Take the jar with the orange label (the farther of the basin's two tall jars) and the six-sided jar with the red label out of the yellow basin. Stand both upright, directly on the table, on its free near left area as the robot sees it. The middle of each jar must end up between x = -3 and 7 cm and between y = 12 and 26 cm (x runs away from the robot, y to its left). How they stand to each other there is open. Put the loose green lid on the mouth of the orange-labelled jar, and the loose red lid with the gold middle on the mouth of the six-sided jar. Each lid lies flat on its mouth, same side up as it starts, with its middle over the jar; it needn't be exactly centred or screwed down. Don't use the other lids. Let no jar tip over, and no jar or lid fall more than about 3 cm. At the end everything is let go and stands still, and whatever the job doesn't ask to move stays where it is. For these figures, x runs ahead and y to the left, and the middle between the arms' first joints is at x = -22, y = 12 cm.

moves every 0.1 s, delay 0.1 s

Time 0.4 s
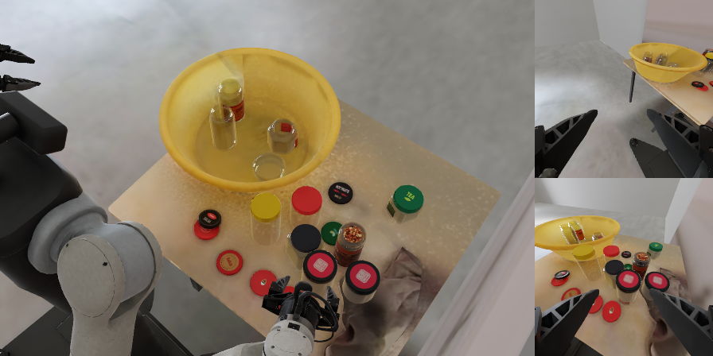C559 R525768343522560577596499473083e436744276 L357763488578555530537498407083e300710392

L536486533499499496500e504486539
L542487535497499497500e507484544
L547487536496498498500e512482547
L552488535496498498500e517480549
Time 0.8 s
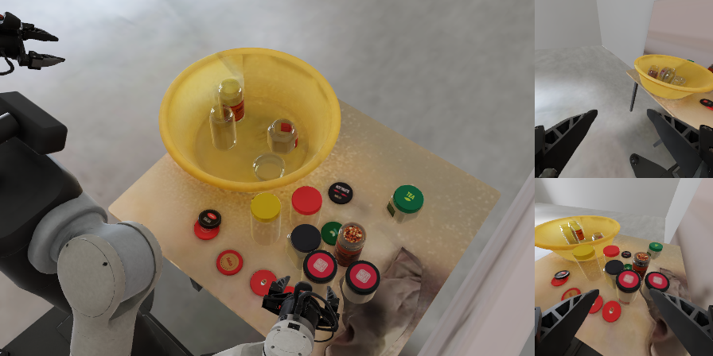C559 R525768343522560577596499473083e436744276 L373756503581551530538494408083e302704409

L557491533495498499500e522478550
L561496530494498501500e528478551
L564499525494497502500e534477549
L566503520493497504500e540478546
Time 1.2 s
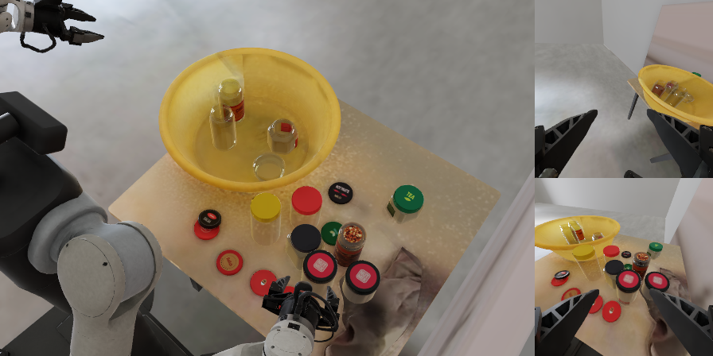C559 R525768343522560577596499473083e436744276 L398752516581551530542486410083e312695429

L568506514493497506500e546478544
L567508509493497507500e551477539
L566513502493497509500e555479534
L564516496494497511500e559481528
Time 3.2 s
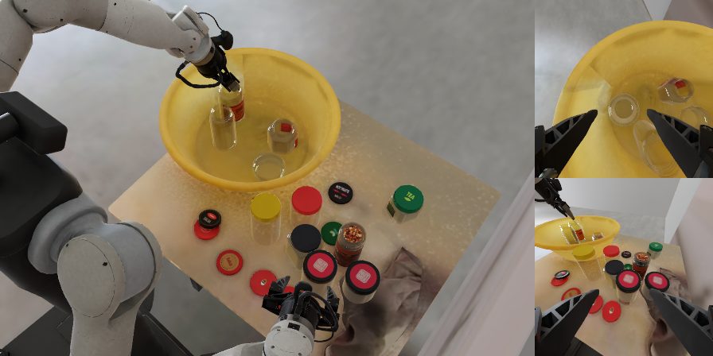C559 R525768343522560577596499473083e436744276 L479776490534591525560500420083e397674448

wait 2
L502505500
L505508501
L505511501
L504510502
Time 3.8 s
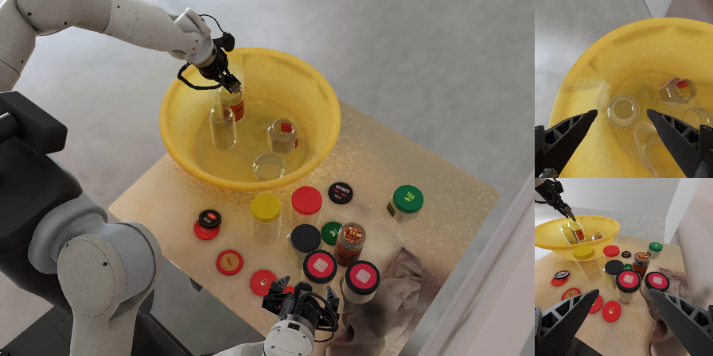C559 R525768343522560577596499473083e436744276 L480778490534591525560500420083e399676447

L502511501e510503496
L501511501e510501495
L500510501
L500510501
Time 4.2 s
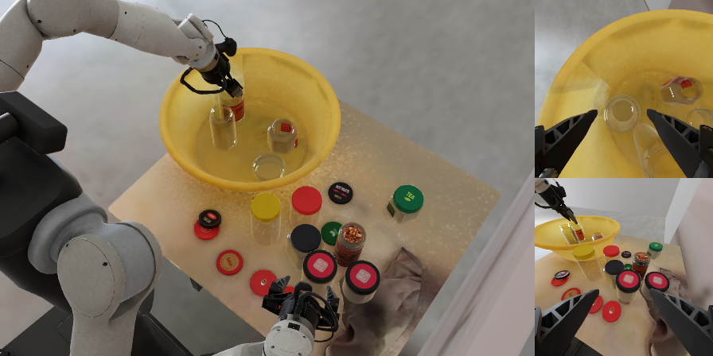C559 R525768343522560577596499473083e436744276 L481782490534591525560500420083e402678446

L500507499500500500460
L500502500500500500460
L501500501501500500460
L501500500501501500460
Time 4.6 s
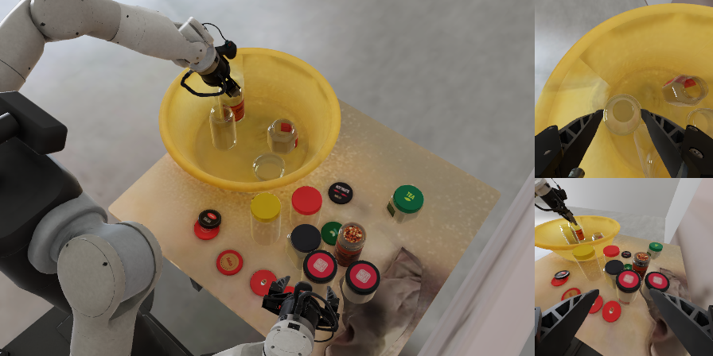C559 R525768343522560577596499473083e436744276 L481784490534591525560500420061e403679446

L500500500500501500460
L500500500500500500460
L500479500
L500459500
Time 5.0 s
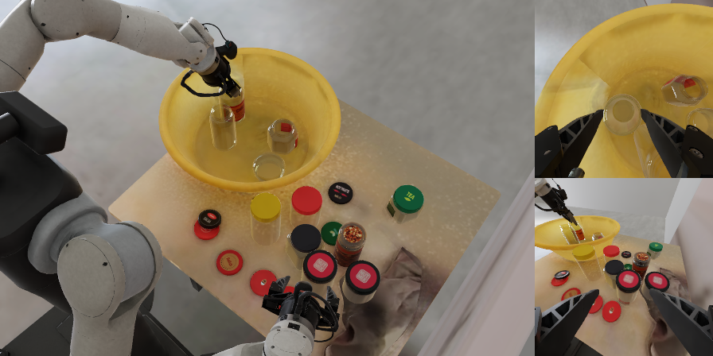C559 R525768343522560577596499473083e436744276 L481783490533591525559500420061e402678446

L503445502
L502447500
L502448500e491469491
L502447500e492470490
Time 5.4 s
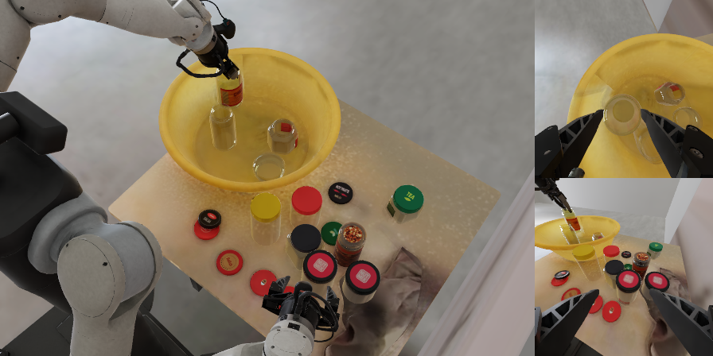C559 R525768343522560577596499473083e436744276 L481764490533591525560501420061e398666444

L496450494500503499490
L491453488500505499490
L483460478500509500490
L479466469500512500490
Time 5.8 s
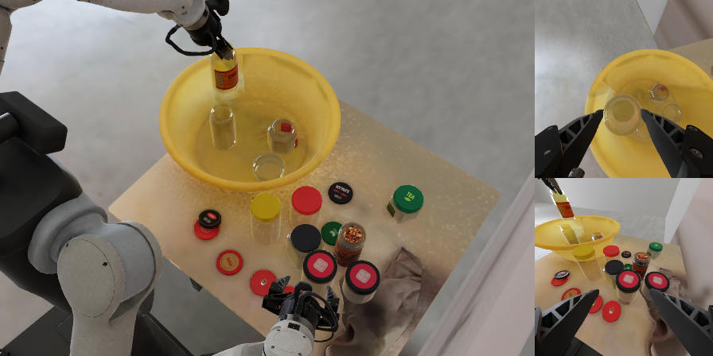C559 R525768343522560577596499473083e436744276 L477745487535591524556500417061e391654441

L474471465500513500490
L474472465500513499490
L486483478499508499490
L497494491
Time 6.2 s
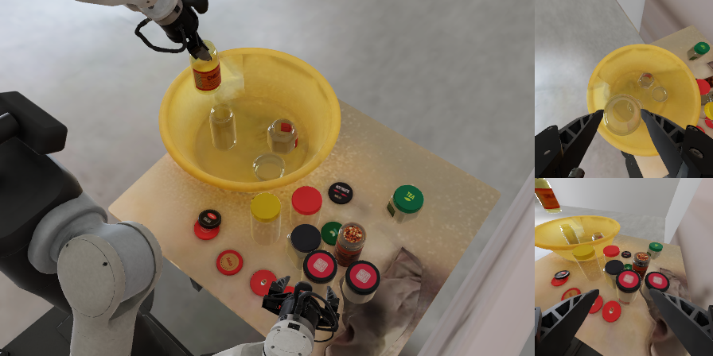C559 R525768343522560577596499473083e436744276 L467734476538591518542500409061e377645438

L501498498
L502498499
L502498499
L502498499
hold
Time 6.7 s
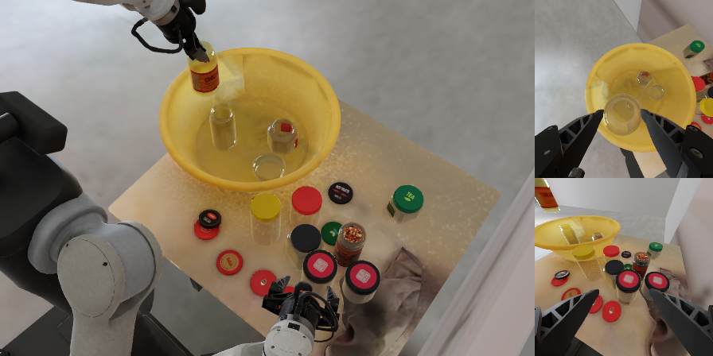C559 R525768343522560577596499473083e436744276 L467733474538591517540500409061e375644438

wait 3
L498500500501501500490e498498498
L491501497504504500490e493493495
L481505493506509501490e486488490
L472509484506514501490e481485486
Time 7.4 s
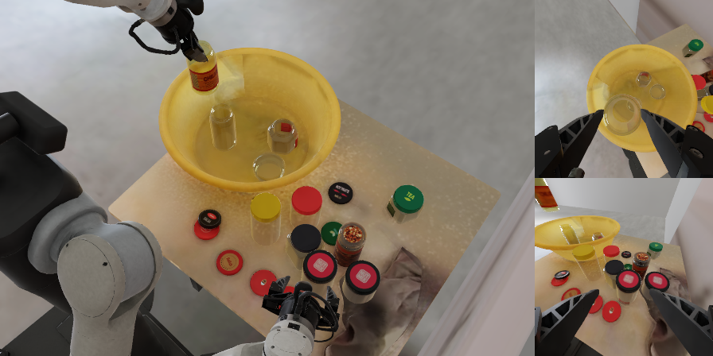C559 R525768343522560577596499473083e436744276 L465733473540590519536503407061e373642436

L464513475505518501490e476483482
L456517462503522502490e472483479
L451520450500524503490e470484477
L450521439496524503490e471487477
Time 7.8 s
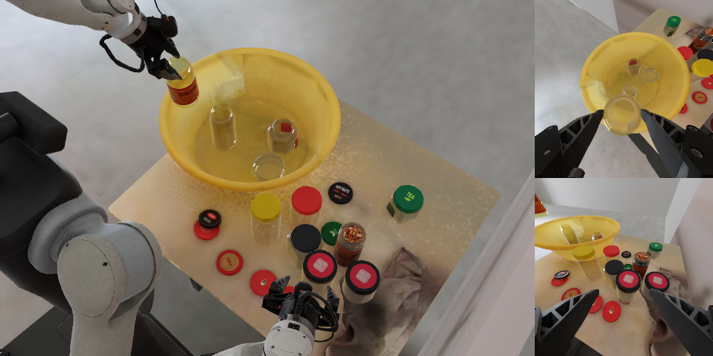C559 R525768343522560577596499473083e436744276 L451737462544589513508511401061e363636429

L451520434494523503490e472490478
L455517437493521503490e476493481
L465512447493516502490e481496485
L478507467495509501490e488498491
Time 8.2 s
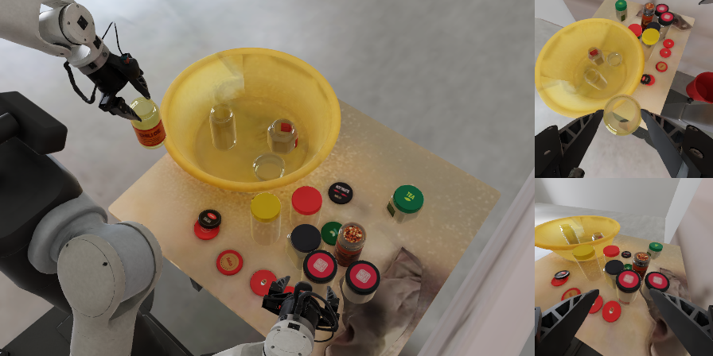C559 R525768343522560577596499473083e436744276 L433744438542591492475503403061e353632421

L490504486498503500490e495499496
L497502497
hold
hold
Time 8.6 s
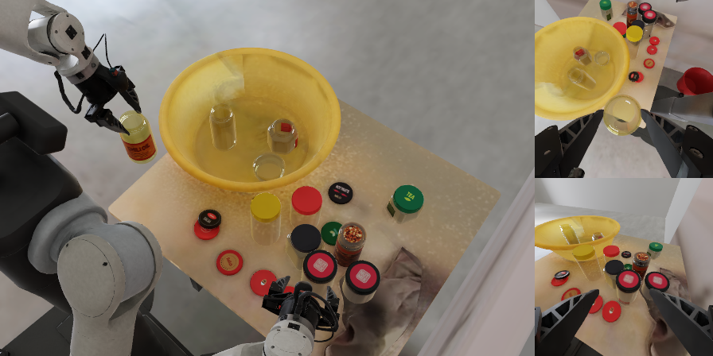C559 R525768343522560577596499473083e436744276 L429745432541590487470500405061e350632420

hold
L499505500500501501490e502502505
L498518498499503502490e504510518
L498533496499506502490e504522535
L497544493498507502490e503535545
L497551491498507501490e501545548
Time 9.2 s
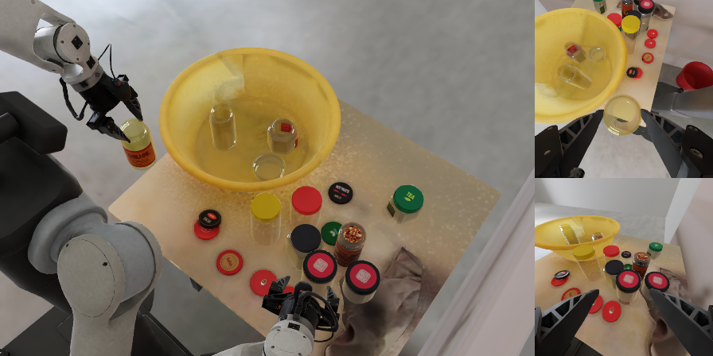C559 R525768343522560577596499473083e436744276 L428755431538591485464499407061e351638429

L496554491499506500490e499552545
L495552490499504499490e495554537
L494546491e492549527
L494536494500500499490e492540517
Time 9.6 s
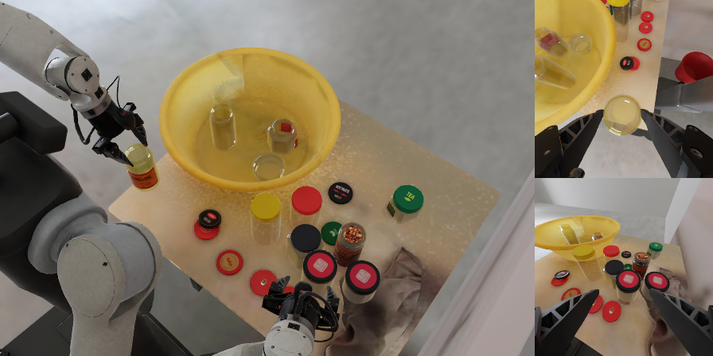C559 R525768343522560577596499473083e436744276 L426775428537591481457499410061e350657445

L495522497e494524509
L498508498e497509503
hold
hold
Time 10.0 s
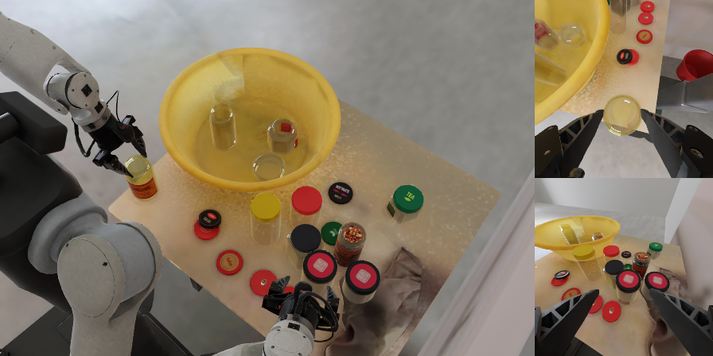C559 R525768343522560577596499473083e436744276 L425783427538591481457500410061e348666449

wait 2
L500502500
L500503500
L500504500
L501504500
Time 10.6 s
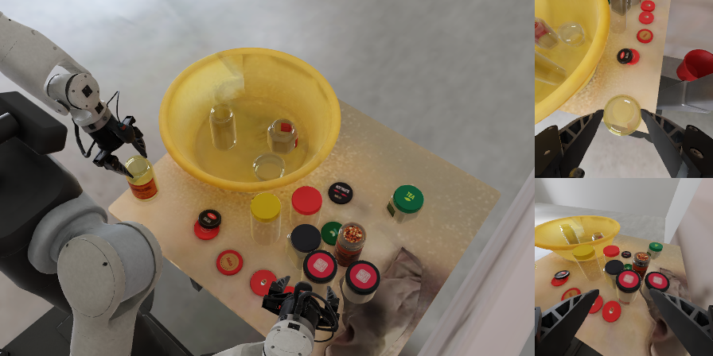C559 R525768343522560577596499473083e436744276 L425784427538591482457500410061e348667449

L501504500
L501503500
L500503500
L500504500
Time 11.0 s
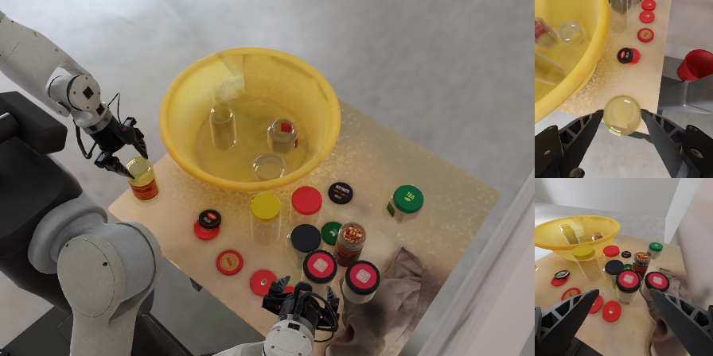C559 R525768343522560577596499473083e436744276 L425785427538591482457500410061e349668450

L500500500
L500500500500500500490
hold
hold
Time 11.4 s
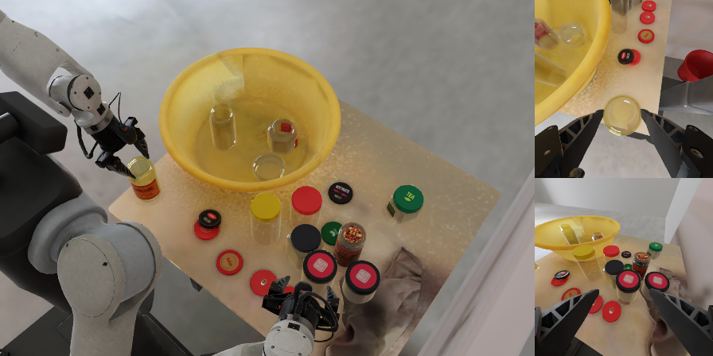C559 R525768343522560577596499473083e436744276 L426785427539590482457500410061e349668450

L499501499500500500522
L499501499500500500522
L499500499500500500519
hold
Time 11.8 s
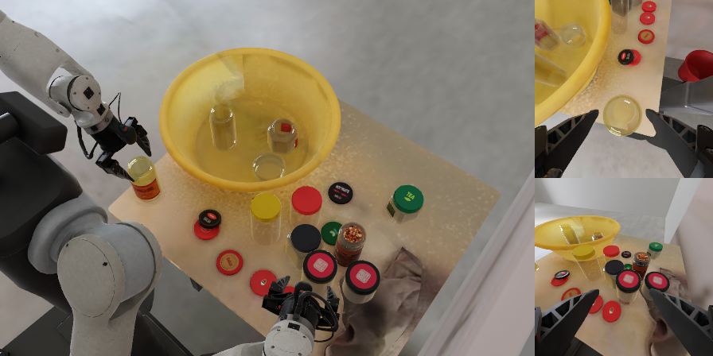C559 R525768343522560577596499473083e436744276 L426785427539590482457500410080e349668450

hold
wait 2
L498478501
L497456501499501499500
L488449505497504494500
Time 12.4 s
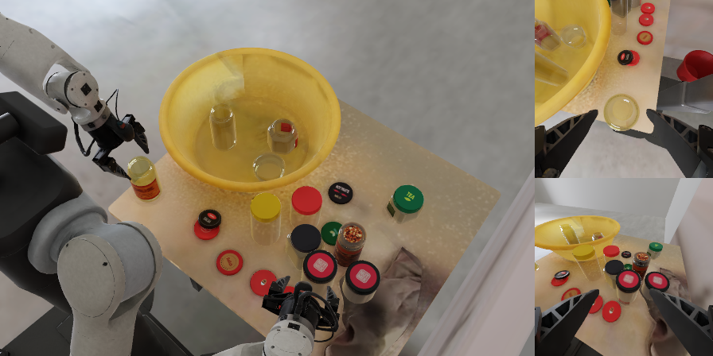C559 R525768343522560577596499473083e436744276 L425780427539590481457500410081e344665447

L476454509496506491500
L470458512495507489500
L469458514494508488500
L466459518494507488500
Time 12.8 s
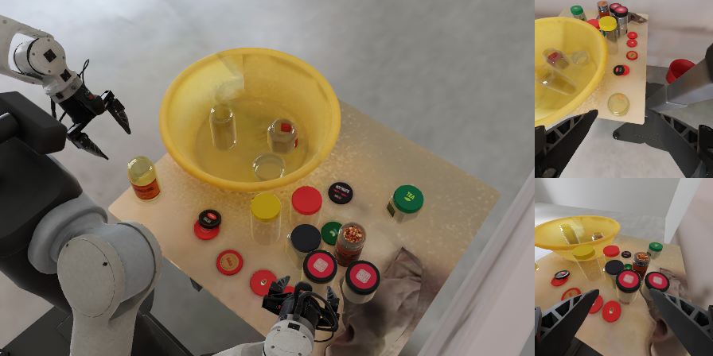C559 R525768343522560577596499473083e436744276 L415761429548582469447499415081e325659432

L464460520494507489500
L478478514497504494500
L493494509
hold
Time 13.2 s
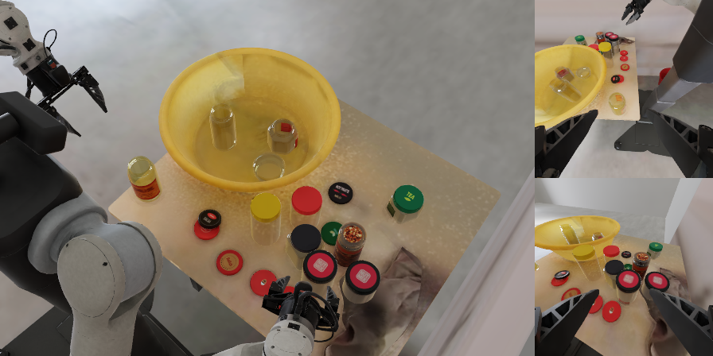C559 R525768343522560577596499473083e436744276 L405749434554574460440500420081e320652421

hold
R501500503e501501501
R503500510503500500500e503503503
R506499521507501501500e506506507
R508499531510501502500e509510510
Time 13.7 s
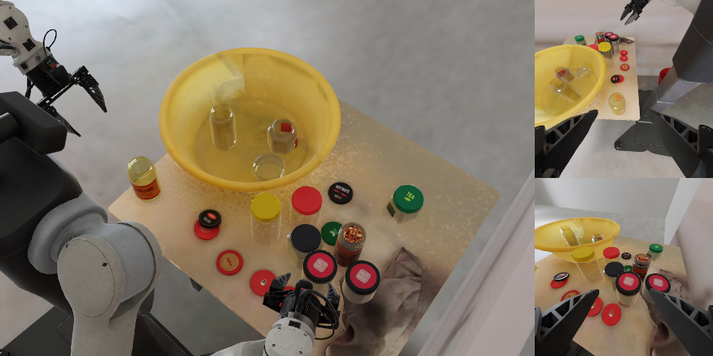C559 R526768345522558579596500473083e437745277 L405749434554574460440500420081e320652421

R510498542512501502500e513512514
R511497551514502503500e516514517
R510496559515502504500e519516521
R509495566515501506500e522516524
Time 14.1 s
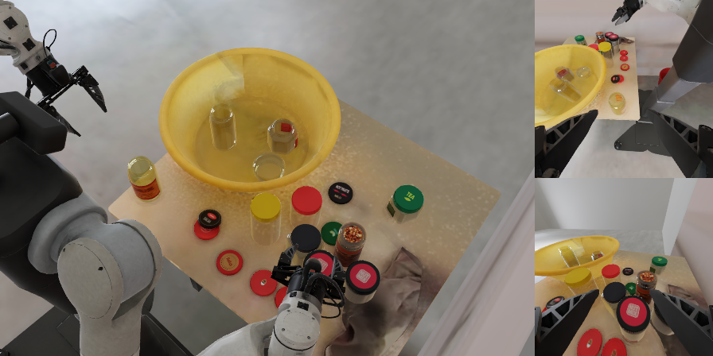C559 R530767363523543587595508471083e443750283 L404749434554574460440500420081e320652421

R507493572515500507500e525516527
R504492577514500508500e527514530
R500492581513500509500e528513533
R495492583511499510500e529510534
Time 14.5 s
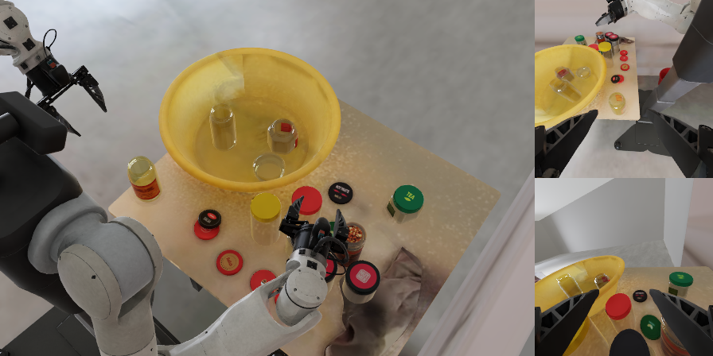C559 R534765392521527594593524472083e452755293 L404749434554574460440500420081e320652421

R489494584508498511500e531507536
R483496584504497510500e532504537
R477498582500497509500e532501538
R473501577497496508500e532497538
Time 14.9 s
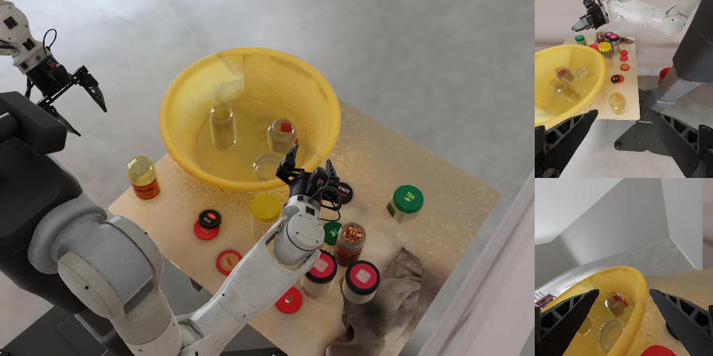C559 R530763425517521596588540475083e464758307 L404749434554574460440500420081e320652421

R470506571494496506500e532493537
R470511562491496503500e531490536
R470515553488496501500e529487534
R475519544486498499500e528485533
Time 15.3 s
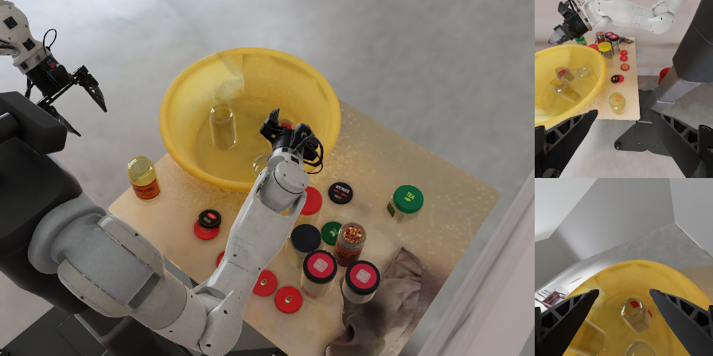C559 R519767452511532594586545474083e477755322 L404749434554574460440500420081e320652421

R480522534484499496500e527482530
R487524524483499494500e525481528
R495523515484500492500e523480525
R503523508484502490500e520480522
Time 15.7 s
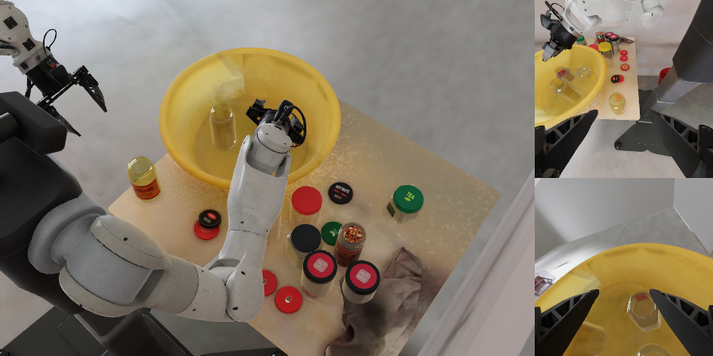C559 R512776464513552585587534466083e487748333 L404749434554574460440500420081e320652421

R509521502484503490500e518480520
R514517498486503490500e516481517
R518513495488503490500e514482514
R518510493489503491500e511484511
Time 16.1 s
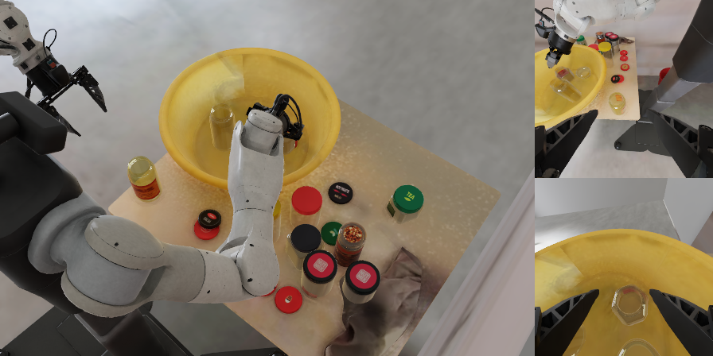C559 R516784464524566571589515457083e494741340 L404749434554574460440500420081e320652421

R517506493491503492500e509487509
R514504495494502494500e506491506
R509502497496501496500e504494503
R505501498e502497501
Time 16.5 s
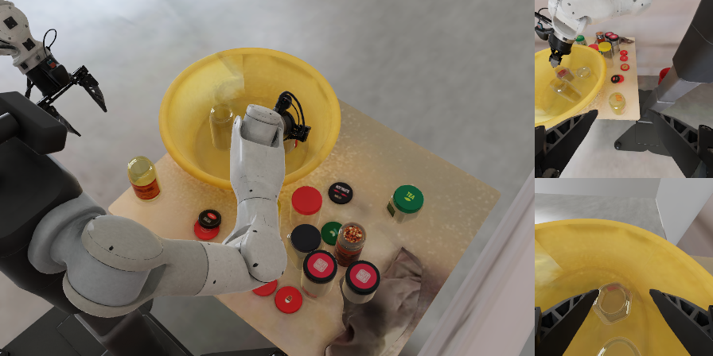C559 R521787462533570563588501453083e497737344 L404749434554574460440500420081e320652421

R502500499
hold
hold
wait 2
R502505501500500500460
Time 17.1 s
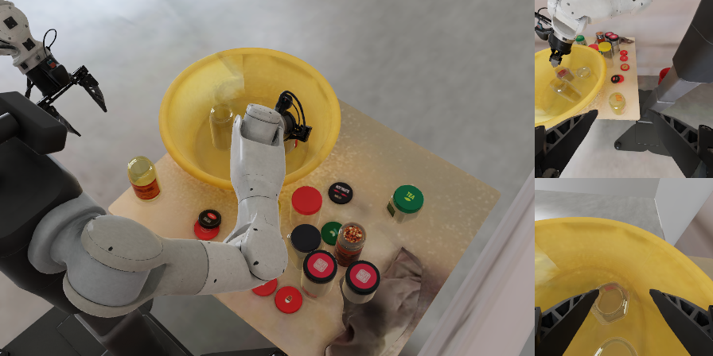C559 R522787461534571562588500452083e497736344 L404749434554574460440500420081e320652421

R503509503500500500460
R503510505500500500460
R502509505501500501478
R501510504501500501490
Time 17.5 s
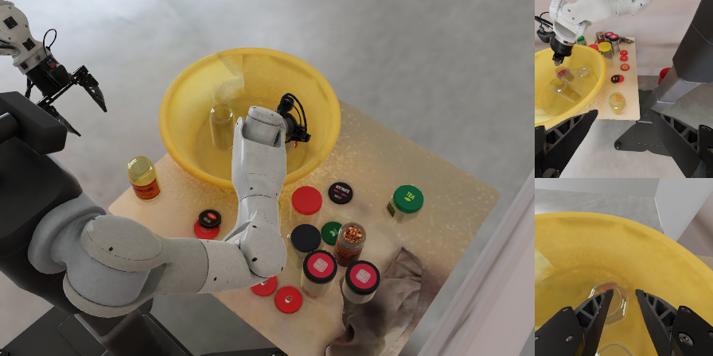C559 R523791462534571562588500452034e497736345 L404749434554574460440500420081e320652421

R501511502
R499511502
R500510501
R499507500500500500471
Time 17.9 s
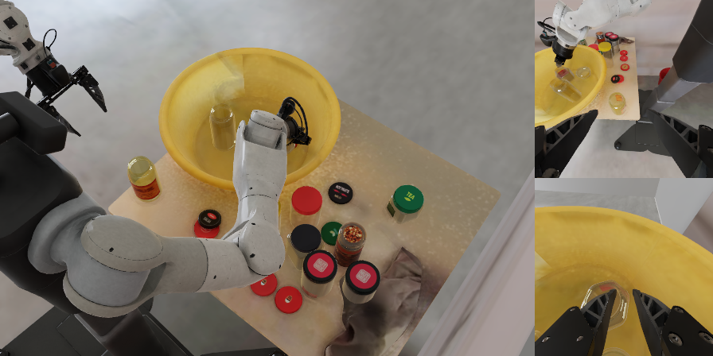C559 R524795463533571562588500452028e496737346 L404749434554574460440500420081e320652421

R499503500500500500471
R498501500500500500485
R498501500500500500495
R498501500500500500495
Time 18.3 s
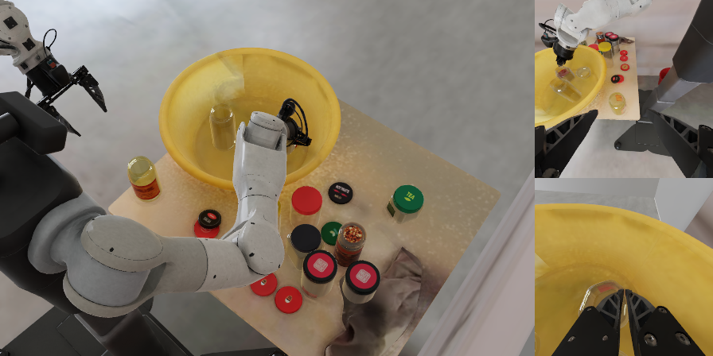C559 R524795463534570562588500452006e496737346 L404749434554574460440500420081e320652421

R498501500500500500495
R498480500
R498459500
R496444500502498500495
R492442497502496500495
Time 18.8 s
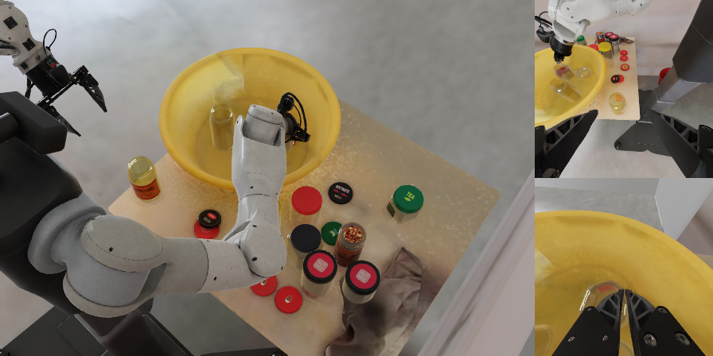C559 R522787462533572561588500453006e497736344 L404749434554574460440500420081e320652421

R481452487502492499495
R473458480502488499495
R467466474501487500495e520483469
R467467474501487499495e521478471
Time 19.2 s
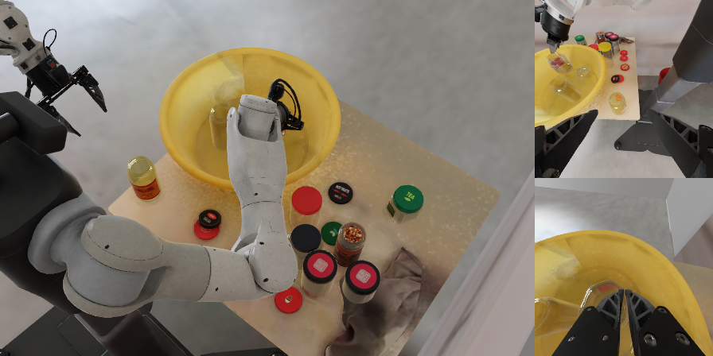C559 R513771455524572565593501464006e502733336 L404749434554574460440500420081e320652421

R469465475502487498495
R467466474502487499495
R467467474501487499495
R466468474501487499495e516470478
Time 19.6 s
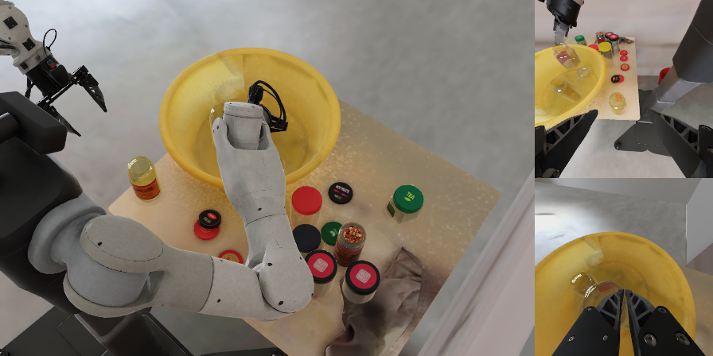C559 R500759444512571569598500482006e509726326 L404749434554574460440500420081e320652421

R480478485501492500495e512475487
R497488496501498498495
R500497501
R500497502
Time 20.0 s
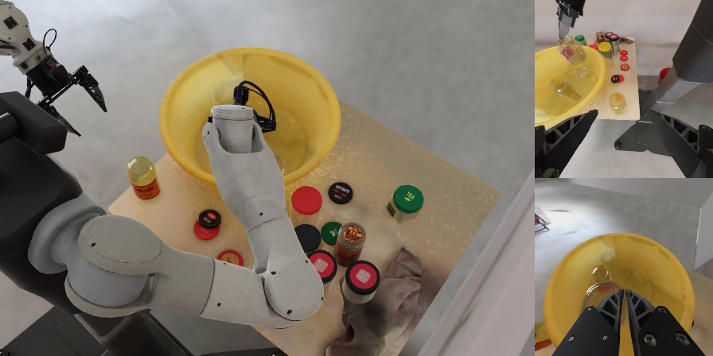C559 R493753438507571570600500491006e512719321 L404749434554574460440500420081e320652421

R500497501
R500497501
R500497501
R501498501
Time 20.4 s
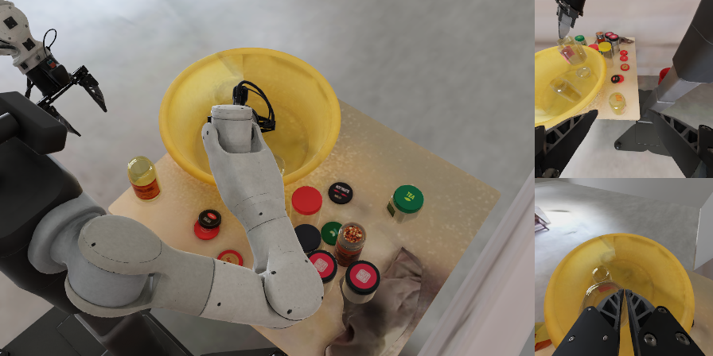C559 R493753439507571570600500491006e512720321 L404749434554574460440500420081e320652421

R501498501
hold
hold
hold
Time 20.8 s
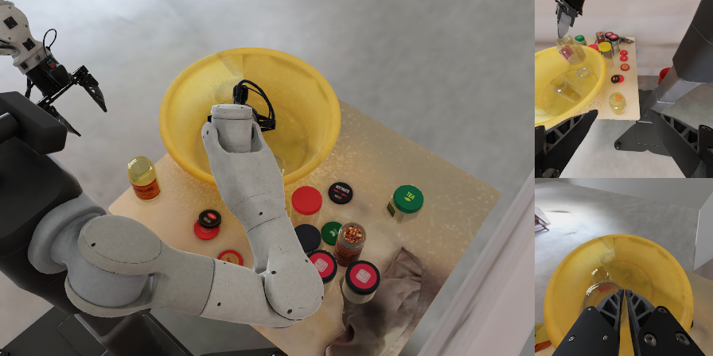C559 R493752439507571570600500490006e512719321 L404749434554574460440500420081e320652421

hold
R497500500501498500495e501499498
R488499499501495500495e502495497
R477499496502490499495e504491495
R465499493502484498495e505487493
R458502486502481498495e505484491
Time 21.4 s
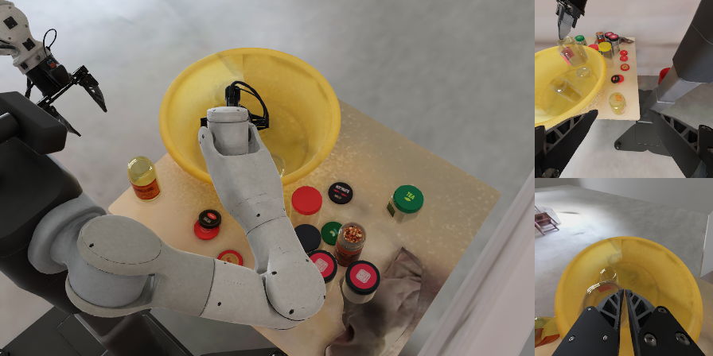C559 R486751438500569572600499501006e513717320 L404749434554574460440500420081e320652421

R452504480501478498495e505482489
R449507472500476498495e505482488
R448508466499476499495e504482487
R451510460498477500495e503483486
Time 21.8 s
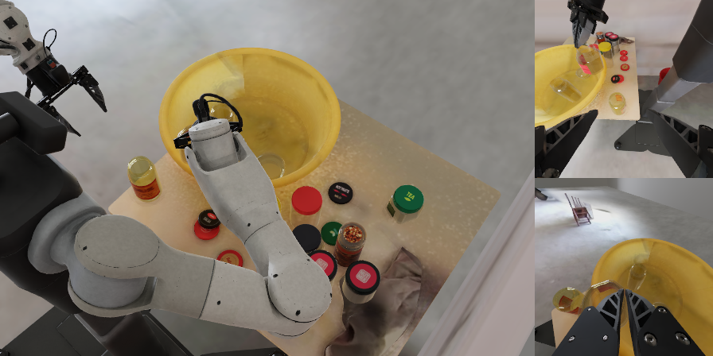C559 R466753430478568570594497533006e515710315 L404749434554574460440500420081e320652421

R456510459497478500495e502485487
R465509461496482500495e501488489
R474506469497487501495e500491491
R485504480498492501495e500494494
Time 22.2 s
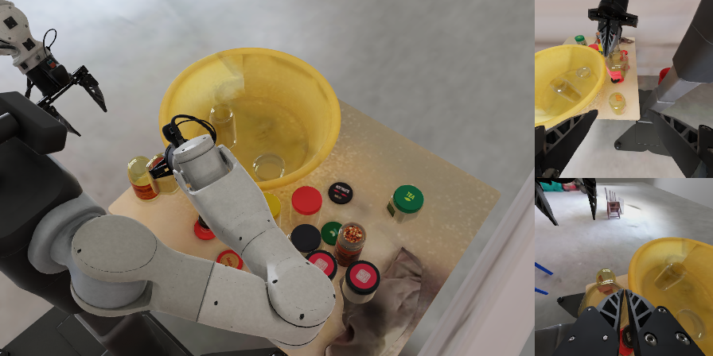C559 R450756415459570558581499558006e515705311 L404749434554574460440500420081e320652421

R494502491499496500495e500498497
R499501498
hold
R499502499
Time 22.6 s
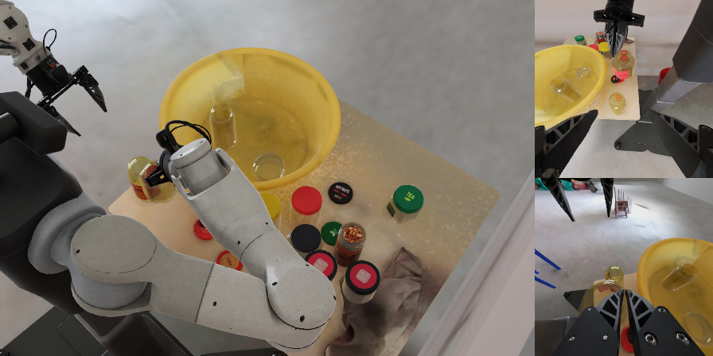C559 R447757411456571555578500562006e515704310 L404749434554574460440500420081e320652421

R499501499
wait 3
R500511502500501501495e500503501
R501538505500502501495e499510506
R499571501500503501495e497519510
R493591488498501500495e496524512
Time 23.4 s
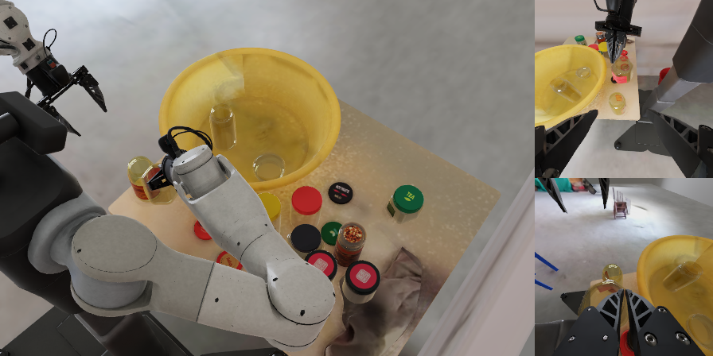C559 R447766413457569558579499561006e515706311 L404749434554574460440500420081e320652421

R486588475496498500495e495523511
R487561476497498500495e496516507
R494528486e498507502
R499507496
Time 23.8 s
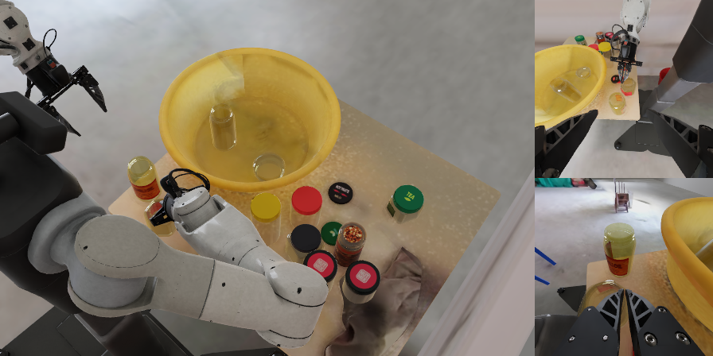C559 R443794407456571555578500562006e514714315 L404749434554574460440500420081e320652421

hold
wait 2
R501502500
R501503500
R500504500
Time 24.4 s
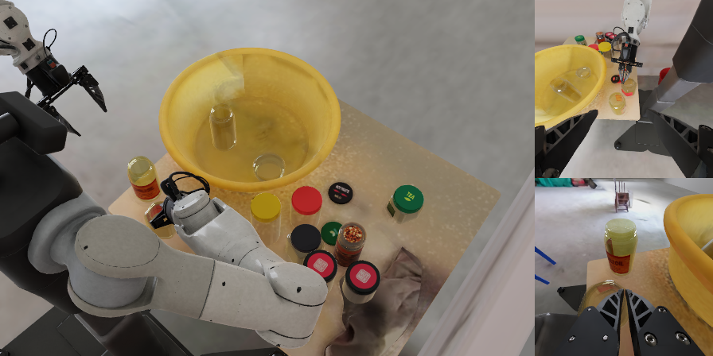C559 R443795406456571555578500562006e513714315 L404749434554574460440500420081e320652421

R499504500
R499504500
R500504500
R500505499
